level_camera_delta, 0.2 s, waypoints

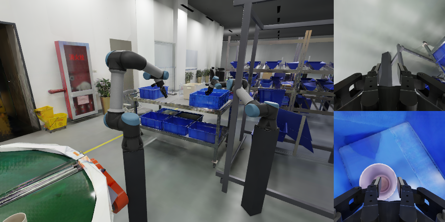R 575 481 2303, -26 89 39, 83 0 55, 30. L -10 331 1561, 42 91 -6, 14 0 99, 30. Camera 646, 0 30 95, 100 0 0

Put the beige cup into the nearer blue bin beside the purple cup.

R507470499500499500499 L500500499500499500501
